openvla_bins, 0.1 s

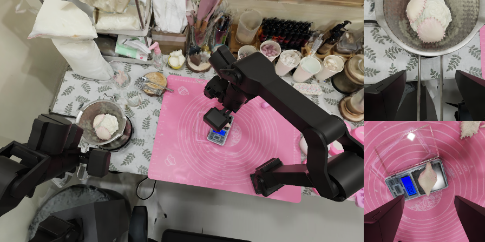R 144 -28 678, 1 33 95, 69 -68 23, 57. L -261 84 583, 7 -4 100, 98 18 -6, 56. Camera 742, -1 -32 -95

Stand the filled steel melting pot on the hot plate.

128 128 128 128 128 128 170 128 128 117 128 128 128 167
